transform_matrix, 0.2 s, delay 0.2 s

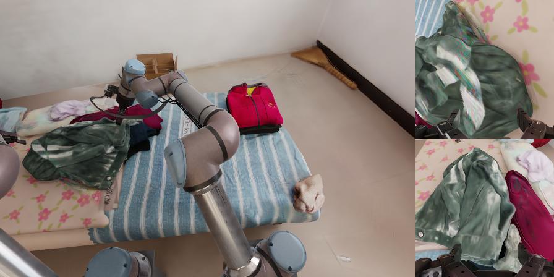R 637 354 196, 0 50 -87, 100 -1 0, 87. L 526 816 140, 26 -44 -86, -46 73 -51, 87. Camera -107 -31 901, 63 -4 -78, -8 -100 -2
right matrix: 0.009 1.000 0.003 0.637 0.865 -0.010 0.501 0.354 0.501 -0.002 -0.866 0.196; gripper: 0.087
left matrix: -0.850 -0.456 0.263 0.526 -0.527 0.730 -0.435 0.816 0.007 -0.509 -0.861 0.140; gripper: 0.087

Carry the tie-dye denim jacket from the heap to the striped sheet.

right matrix: 0.010 1.000 0.005 0.638 0.865 -0.012 0.501 0.357 0.501 -0.001 -0.865 0.191; gripper: 0.050
left matrix: -0.847 -0.462 0.265 0.527 -0.532 0.728 -0.432 0.814 0.006 -0.507 -0.862 0.134; gripper: 0.050
